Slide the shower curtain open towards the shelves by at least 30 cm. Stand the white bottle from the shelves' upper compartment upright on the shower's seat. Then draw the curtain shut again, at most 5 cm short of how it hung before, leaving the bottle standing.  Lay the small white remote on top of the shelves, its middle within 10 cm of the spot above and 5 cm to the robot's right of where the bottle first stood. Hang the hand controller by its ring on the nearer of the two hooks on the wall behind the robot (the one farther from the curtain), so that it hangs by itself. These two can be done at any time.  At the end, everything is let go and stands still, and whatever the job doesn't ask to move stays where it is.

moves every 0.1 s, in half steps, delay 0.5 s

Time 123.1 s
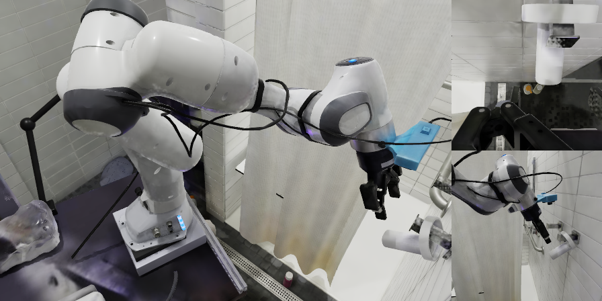C544 R587660370537587468436499423072e451572371

R490502499
R494500500
hold
hold
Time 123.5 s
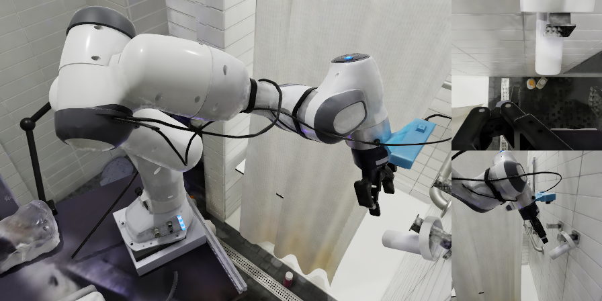C544 R584660371536588471436501423072e447575367

hold
hold
hold
hold
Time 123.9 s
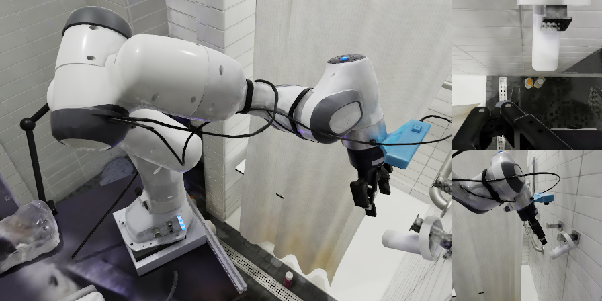C544 R582660371536588470437500423072e446575367

hold
hold
hold
hold
hold
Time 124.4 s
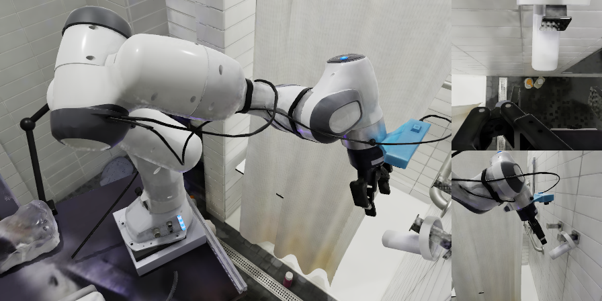C544 R582660371536588470436500423072e446575367

hold
hold
hold
hold
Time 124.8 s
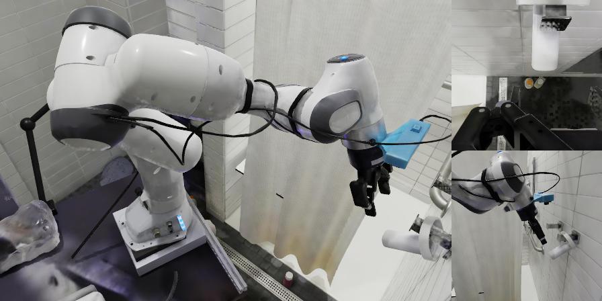C544 R582660371536588470436500423072e446575367

done
